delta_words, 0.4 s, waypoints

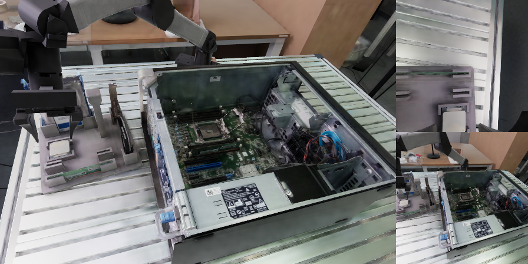R -273 441 369, 5 87 -48, -90 -17 -40, 62. Camera 512, 9 72 69, 99 -12 0

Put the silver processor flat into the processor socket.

R right 1 down 16 away 2 tipaway 1 tipright 1 close 1
